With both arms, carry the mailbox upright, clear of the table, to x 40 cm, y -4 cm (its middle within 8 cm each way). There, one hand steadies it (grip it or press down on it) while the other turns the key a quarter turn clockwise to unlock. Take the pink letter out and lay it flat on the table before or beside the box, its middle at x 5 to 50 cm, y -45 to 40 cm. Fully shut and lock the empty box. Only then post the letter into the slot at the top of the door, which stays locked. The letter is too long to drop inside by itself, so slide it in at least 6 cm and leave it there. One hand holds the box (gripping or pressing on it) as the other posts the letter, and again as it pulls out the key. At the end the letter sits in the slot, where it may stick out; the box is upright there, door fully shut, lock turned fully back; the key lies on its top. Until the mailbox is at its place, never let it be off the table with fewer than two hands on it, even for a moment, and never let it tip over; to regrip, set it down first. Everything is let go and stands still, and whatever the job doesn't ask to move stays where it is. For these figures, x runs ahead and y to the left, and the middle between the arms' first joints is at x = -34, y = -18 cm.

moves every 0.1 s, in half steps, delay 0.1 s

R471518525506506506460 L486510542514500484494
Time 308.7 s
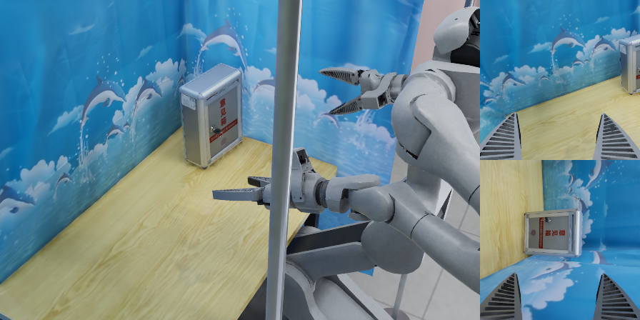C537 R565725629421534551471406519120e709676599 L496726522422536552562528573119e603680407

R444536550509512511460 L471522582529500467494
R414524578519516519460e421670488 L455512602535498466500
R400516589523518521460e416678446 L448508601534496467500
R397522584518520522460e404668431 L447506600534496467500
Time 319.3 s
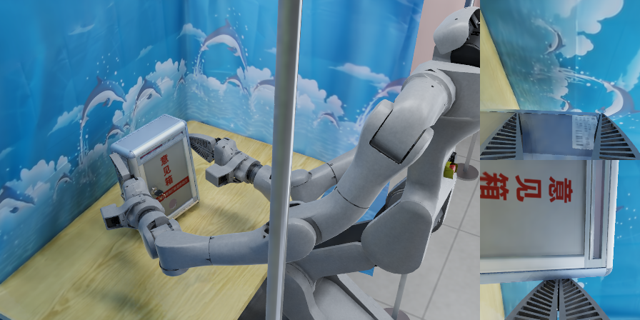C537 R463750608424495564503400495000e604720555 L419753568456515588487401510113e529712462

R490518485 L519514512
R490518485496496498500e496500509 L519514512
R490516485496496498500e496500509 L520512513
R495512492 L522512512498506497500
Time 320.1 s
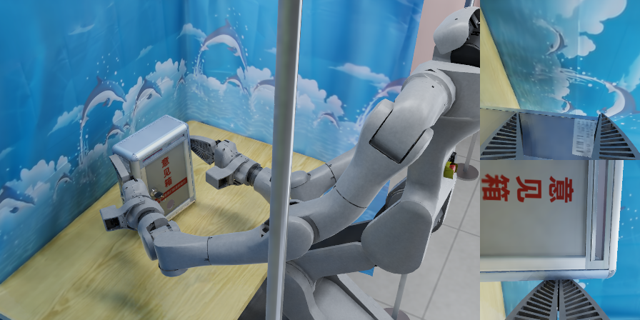C537 R463752608423495564503400496000e603720555 L419754567455515588487401510113e528711463

R491504489 L523506514
R500500500500500500500 L500500500500500500500
R500500500
R500500500 L503500501
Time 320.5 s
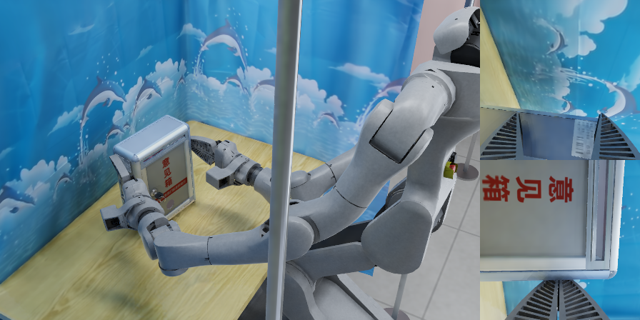C537 R464752608424495564503400496000e604720556 L419754568456515588487401510113e529711463

hold
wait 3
R507496512497498499500 L501502483
R517492523494496502500 L498504463
R522478531482494502500 L509512447500500500460
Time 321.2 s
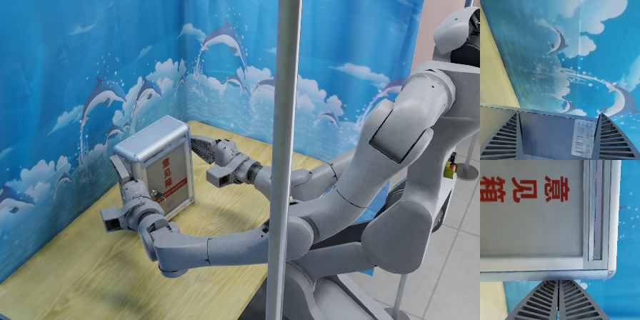C537 R464751609422496563504400499000e608723560 L420755565456515589487401510113e529711461

R516468530472490501500 L522516441498500501460
R514446529462484503500 L540528437499500498477
R510438527453480504500 L553530434
R507432526448480504500 L563538439500500500500
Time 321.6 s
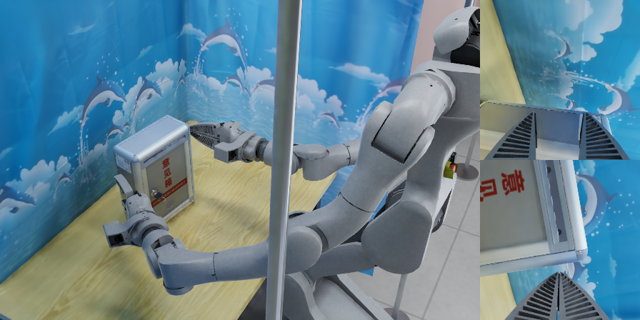C537 R466742613416512552504404528000e619729574 L426758554456515588487401510068e536714454

R504432521447480503500 L566538444503498501500
R499434513447480503500 L577540465509492504500
R494438506449482502500 L586542486515486505500
R482456483447486495500 L598552505519482504500
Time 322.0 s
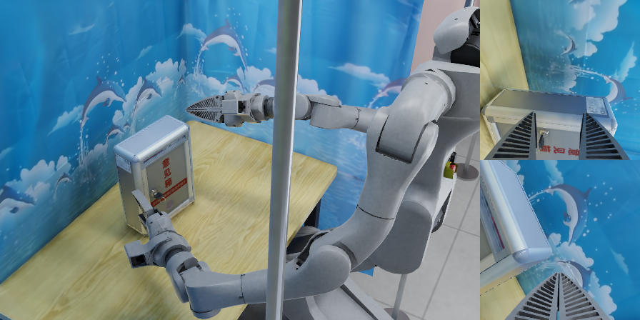C537 R465730616409529531498423564000e620729585 L440764547451507587490401502068e551720449

R470468464447490491500 L600548515523480507500
R459478450444494486500 L564534512514488503500
R452484443444496483500 L521516499502494499500
R449486438443496481500 L498500494
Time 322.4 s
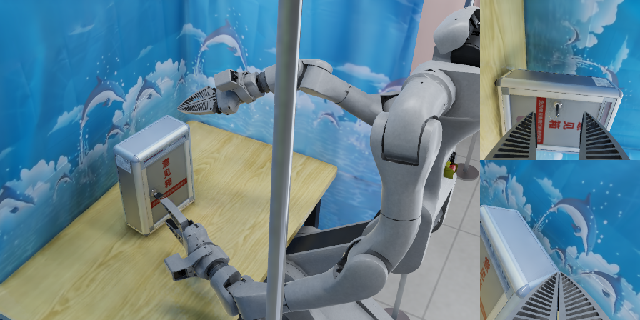C537 R458727605412546511486454588000e606723585 L452769550444497583494401492068e565726451

R448488436443496481500 L498502494
R447488434445496480500 L498502494
R449490431445494480500 L498502494
R469488458466498488500e444448479 L498502497
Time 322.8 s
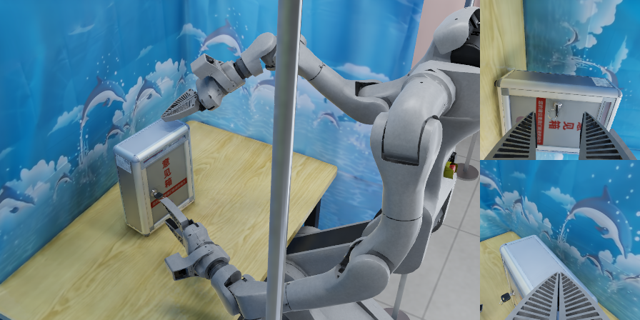C537 R448726592420558486479495598000e588712581 L452770549444497583494400492068e566726451

R489492486491500496500e479480485
hold
R502504506
R502504506
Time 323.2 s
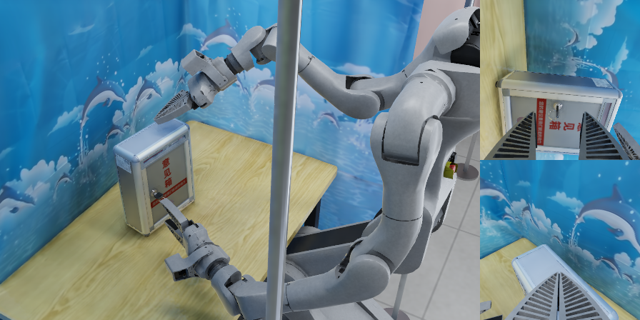C537 R446725589420558483479499598000e583707579 L452770549443498582493400493068e566726451

R502502506
R500502504
hold
hold
hold
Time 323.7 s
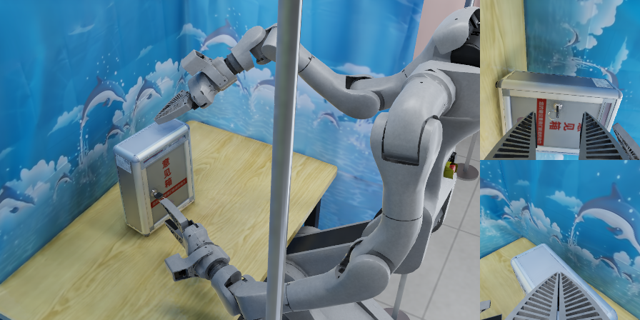C537 R446725590420558483479499598000e583707579 L452770549443498582493400493068e565726452

hold
R501512502 L487498517503500501460
R501524502 L475498535503500501460
R503528501 L470498545501500502471
R503526501 L471496544
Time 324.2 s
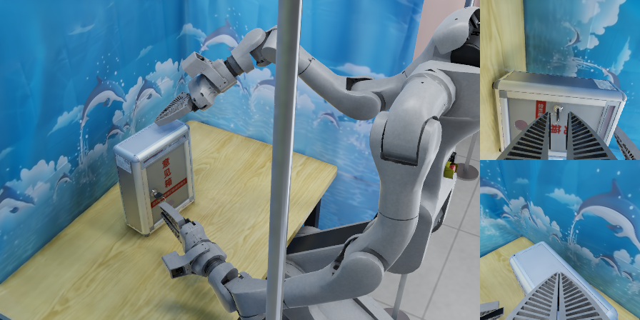C537 R447728590420558483479499598000e584708579 L448770554443497582493401492023e562727454

R502516499 L482494528
R502512499 L490496525
R500510500498498501500 L493500530
R500508500 L498500523
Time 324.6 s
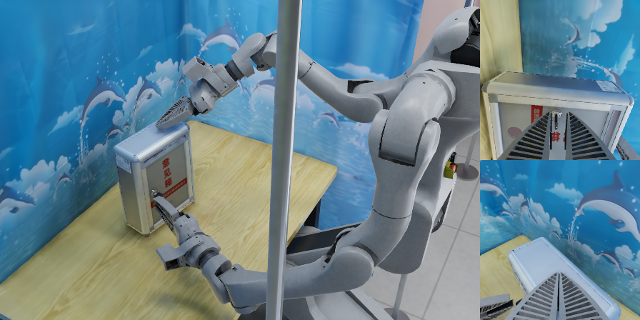C537 R447730591420558483479499598000e585709578 L445769560443496582494401491021e559727458

R501508497 L501502521
R501508494 L504504521
R501506494 L506502520
R500508496 L505502516
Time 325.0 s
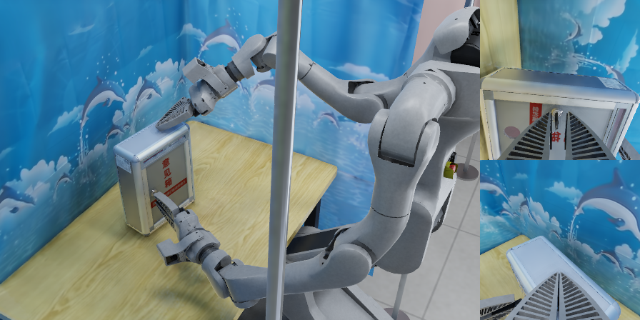C537 R447731591420558483479499598000e585710578 L446770563443496582494401491021e558727460

R501508497 L505502516
R502510496 L503502517
R502510496 L503500512
R505514497 L503500508498500501479
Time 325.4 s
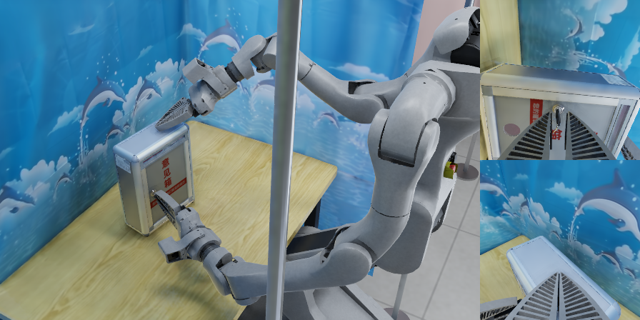C537 R446731591420557483478499598000e586710578 L446770565443496582494401491021e559728461

R507518496 L503500505498500501479
R507522496 L502500503
R508522497 L502498503
R508520497 L504498502
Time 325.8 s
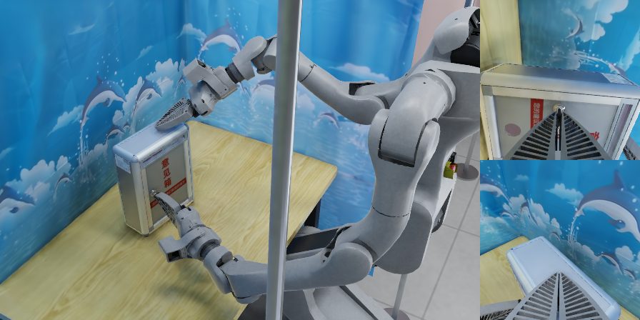C537 R446731591419556483478498598000e586710578 L446770565442497582494401492004e559728461

R508520497 L502498503
R508520497 L502498503
R508520497
R508520497
R508520497
R508520497
R508520497
R508520497
R508520497 L502500503481500515497
R508520497 L502500503461500532497
R508520495 L502500499453500537497
